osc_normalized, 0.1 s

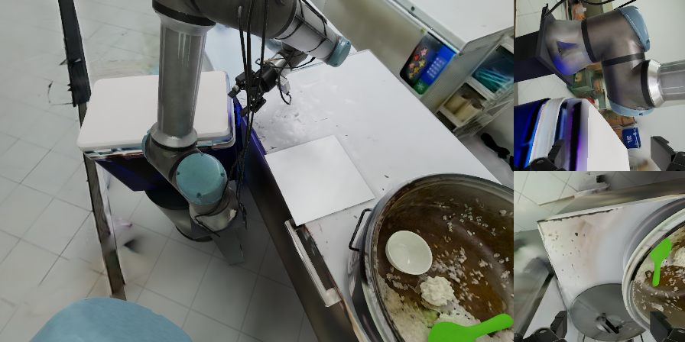R 378 -370 684, 48 -2 -88, 1 100 -2, 88. L 132 574 401, -86 -44 -26, -30 4 95, 88. Camera 62 2 1009, 12 47 -88, 97 -24 0

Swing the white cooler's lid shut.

[0.000, 0.000, 0.000, 0.000, 0.000, 0.000, -1.00, 0.024, -0.004, 0.025, 0.000, 0.000, 0.000, -1.00]
